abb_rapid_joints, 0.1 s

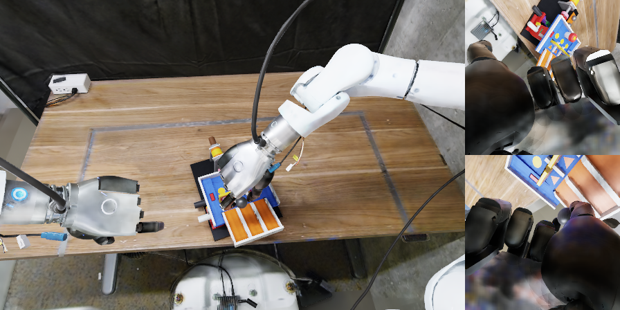R joints 46 -55 -102 -117 -25 55 9, 314 -12 263, 1 0 -100, 20 -98 0, 25, tips -17 -148 238, -17 -183 240, 3 -143 142, 23 -147 143, 40 -148 124. L joints 82 72 -49 -135 -15 -69 -61, 243 206 344, 29 7 -96, 25 -97 1, 71, tips -52 128 234, -53 210 234, -19 151 138, 1 153 133, 18 163 120. Camera 34 36 875, 55 -5 -83, -10 -100 0
T_ROB_R: MoveAbsJ [46.2,-54.5,-102.1,-116.8,-24.9,55.5,8.7], vmax, fine, tool0;
T_ROB_R: g_MoveTo 25.0;
T_ROB_R: Set_thumb [-17.3,-148.2,238.1];
T_ROB_R: Set_index [-17.1,-182.7,239.6];
T_ROB_R: Set_middle [2.9,-143.3,141.8];
T_ROB_R: Set_ring [22.9,-146.8,142.8];
T_ROB_R: Set_little [39.9,-148.3,124.4];
T_ROB_L: MoveAbsJ [82.0,71.5,-49.0,-135.2,-14.9,-69.0,-60.9], vmax, fine, tool0;
T_ROB_L: g_MoveTo 70.9;
T_ROB_L: Set_thumb [-52.4,127.6,234.5];
T_ROB_L: Set_index [-52.7,210.2,233.8];
T_ROB_L: Set_middle [-19.4,150.6,138.2];
T_ROB_L: Set_ring [1.2,152.5,133.1];
T_ROB_L: Set_little [17.9,163.5,120.4];

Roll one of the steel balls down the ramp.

T_ROB_R: MoveAbsJ [44.9,-55.9,-102.5,-122.9,-26.2,52.2,9.5], vmax, fine, tool0;
T_ROB_R: g_MoveTo 0.0;
T_ROB_R: Set_thumb [-17.4,-148.0,238.2];
T_ROB_R: Set_middle [2.8,-143.4,141.7];
T_ROB_R: Set_ring [22.9,-146.8,142.9];
T_ROB_L: g_MoveTo 73.2;
T_ROB_L: Set_thumb [-52.1,128.4,234.5];
T_ROB_L: Set_middle [-19.3,150.6,138.4];
